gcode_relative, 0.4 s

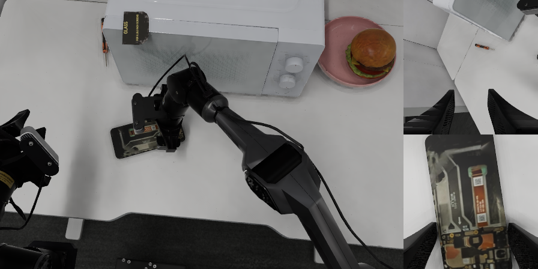R 342 111 17, -10 30 -95, 98 21 -4, 83. L 239 308 267, 88 3 -47, -41 -43 -81, 38. Camera 6 -22 942, 34 3 -94, 9 -100 0

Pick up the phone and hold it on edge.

T1 G91 G1 X-6.8 Y-17.8 Z25.3 A0.9 B0.7 C-0.5 S71.3
T2 G91 G1 X32.5 Y-30.5 Z3.5 A5.6 B-3.9 C-9.1 S38.0
